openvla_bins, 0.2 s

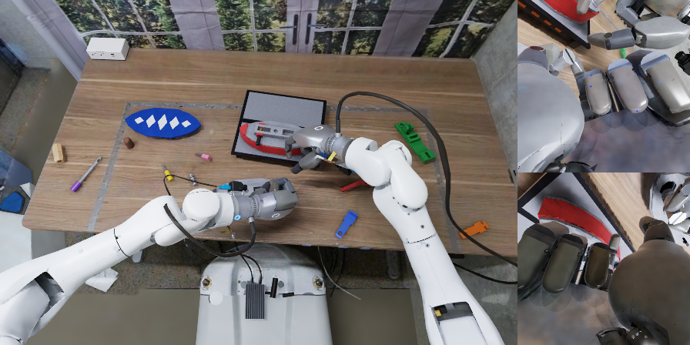R 93 -26 829, -21 54 82, 11 84 -53, 32, tips -68 -143 227, -67 -186 228, -31 -144 132, -12 -150 120, 3 -158 114. L 60 28 829, 20 -67 72, 98 15 -13, 16, tips -63 152 219, -63 177 220, -29 146 128, -12 151 120, 5 160 111. Camera 855, -2 -42 -91

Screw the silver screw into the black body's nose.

128 128 128 128 128 128 81 128 128 128 128 128 128 128 128 128 128 128 128 128 128 128 128 129 130 128 128 128 0 128 128 128 128 128 128 128 128 128 128 128 128 128 128 128
